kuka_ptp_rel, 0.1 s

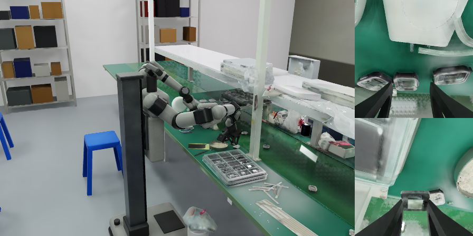R joints 39 119 65 -128 -34 -56 -36, 448 -233 71, 30 7 -95, -25 97 -1, 28. L joints -84 62 -99 -104 -57 -19 -36, 461 239 37, 40 6 -91, -12 99 2, 44. Torso joints 492. Base. Camera -541 -1610 830, 39 86 -34, 91 -41 0

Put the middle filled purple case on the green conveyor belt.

R: PTP_REL {A1 0.97, A2 4.59, A3 1.06, A4 2.32, A5 -3.16, A6 0.65, A7 5.25}
R: GRIP(17.0)
L: GRIP(44.0)
